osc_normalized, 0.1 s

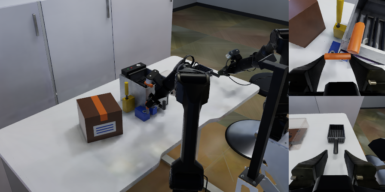R 367 -449 75, 82 -5 -57, -5 -100 0, 44. L 386 49 97, 56 18 -81, 33 -94 2, 66. Camera -366 801 762, 63 -58 -52, -68 -73 0

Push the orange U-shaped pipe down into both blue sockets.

[0.000, 0.000, 0.000, 0.000, 0.000, 0.000, 0.10, 0.010, 0.002, 0.002, 0.011, -0.001, -0.104, -0.10]
